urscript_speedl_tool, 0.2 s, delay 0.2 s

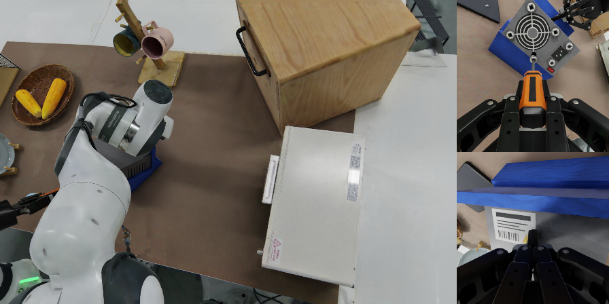R -482 807 367, -64 77 -1, 45 36 -82, 0. L -662 760 196, 62 57 53, 77 -56 -30, 25. Camera 924, -17 92 35, 98 18 0

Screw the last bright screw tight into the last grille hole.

speedl(in_tool([0.000, 0.000, 0.000, 0.00, 0.00, 0.00]), a=5) # right
rq_move(255) # right
speedl(in_tool([0.002, 0.002, 0.013, 0.00, 0.00, 0.00]), a=5) # left
rq_move(255) # left
